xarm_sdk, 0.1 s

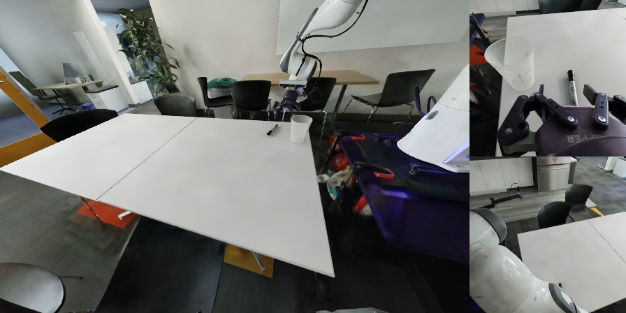R 436 -274 71, 22 80 -56, 96 -27 0, 78. Camera 457 499 404, 27 -74 -61, -96 -28 -8
arm.set_servo_cartesian([435.8, -274.4, 71.3, -179.7, -56.1, 74.0])
arm.set_gripper_position(759)

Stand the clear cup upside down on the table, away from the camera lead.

arm.set_servo_cartesian([388.9, -256.6, 71.7, -180.0, -58.8, 78.5])
arm.set_gripper_position(850)
